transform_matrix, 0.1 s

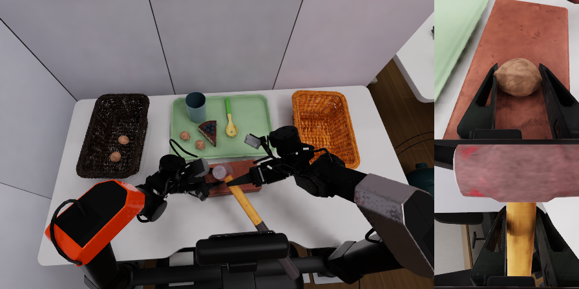R 206 -22 173, -14 94 -32, 32 -26 -91, 24. L 265 9 60, 22 -91 -35, -97 -25 3, 36. Camera 50 29 766, 42 -3 -91, -7 -100 0
right matrix: 0.938 0.315 -0.144 0.206 0.231 -0.259 0.938 -0.022 0.258 -0.913 -0.316 0.173; gripper: 0.024
left matrix: 0.117 -0.968 0.222 0.265 -0.329 -0.249 -0.911 0.009 0.937 0.033 -0.348 0.060; gripper: 0.036

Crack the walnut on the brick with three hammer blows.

right matrix: 0.879 0.430 -0.205 0.193 0.351 -0.295 0.889 -0.021 0.322 -0.853 -0.410 0.171; gripper: 0.000
left matrix: 0.158 -0.948 0.277 0.277 -0.376 -0.317 -0.871 0.023 0.913 0.034 -0.406 0.089; gripper: 0.000
